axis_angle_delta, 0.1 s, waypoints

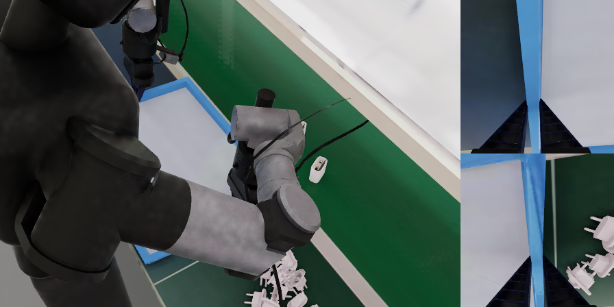R 295 -50 27, -11 3 -99, -9 -100 -2, 18. L 264 435 35, -11 3 -99, -9 -100 -2, 18. Camera -44 -566 955, 34 56 -75, 85 -52 0

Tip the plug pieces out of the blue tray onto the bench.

right position: -0.6 0.0 -0.3; rotation: -0.55 0.84 0.04 0.4; gripper: 0.0
left position: -0.5 -0.1 -0.5; rotation: 0.08 0.99 0.08 0.7; gripper: 0.0
